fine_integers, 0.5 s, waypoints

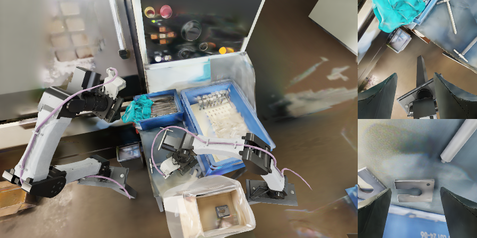R 107 16 123, -10 11 -99, 70 72 1, 69. L 185 317 405, 49 -31 -82, -53 -85 0, 51. Camera -164 41 1043, 48 3 -88, 9 -100 2
10691,1573,12275,-11343,-27864,-925,6898,18495,31715,40461,27324,-7878,8654,5051

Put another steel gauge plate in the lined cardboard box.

10684,1365,11002,-11282,-27946,-671,6968,18556,31770,40435,27399,-7748,8620,5044
